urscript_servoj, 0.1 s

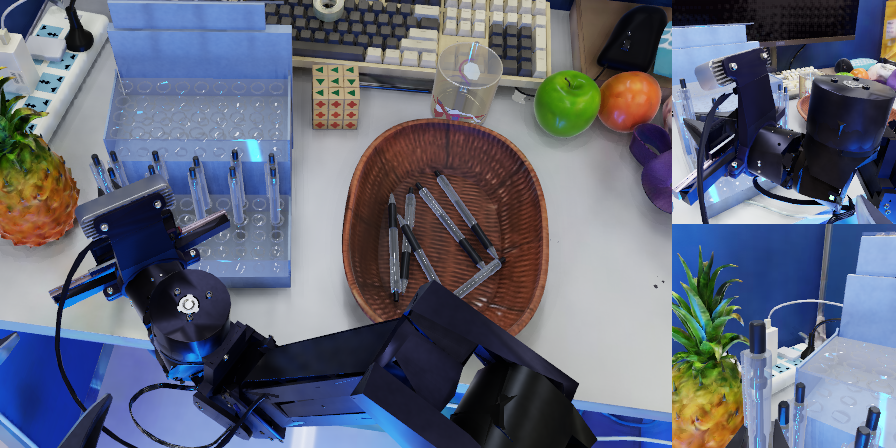R joints 57 138 82 64 27 -6, 414 175 142, 87 48 8, 48 -87 2, 9. L joints -19 3 1 2 15 2, 216 185 185, 83 -55 -2, -55 -83 -1, 88. Camera -3 -1 724, 55 -5 -83, -4 -100 4
servoj([0.9915, 2.4154, 1.4363, 1.1173, 0.4740, -0.1037]) # right
rq_move(229) # right
servoj([-0.3275, 0.0550, 0.0186, 0.0399, 0.2667, 0.0284]) # left
rq_move(0) # left

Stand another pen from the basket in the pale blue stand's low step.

servoj([0.9899, 2.4683, 1.4428, 1.1687, 0.4734, -0.0978]) # right
rq_move(255) # right
